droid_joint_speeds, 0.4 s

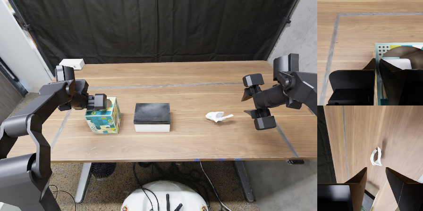R joints -12 96 86 -49 -13 71, 420 -300 188, 53 12 -84, -83 -14 -54, 36. L joints 12 113 92 -33 7 10, 505 330 128, 59 -1 -81, -1 -100 0, 4. Camera 9 27 637, 69 0 -73, -2 -100 -2

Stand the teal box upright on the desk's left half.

[0.00, 0.00, 0.00, 0.00, 0.00, 0.00, 0.58, 0.01, 0.00, 0.01, -0.01, 0.04, -0.02, 0.58]
